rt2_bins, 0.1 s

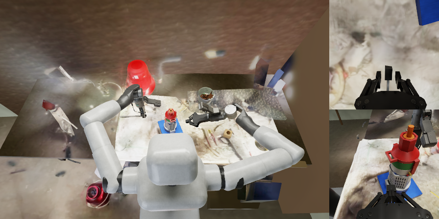R 360 -113 191, 4 90 -42, 100 -4 0, 0. L 505 165 32, 0 -8 -100, -100 -1 0, 30. Camera -124 25 1135, 52 -1 -86, -3 -100 -1

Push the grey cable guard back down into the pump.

0 128 128 128 128 128 128 255 128 127 125 127 128 128 149
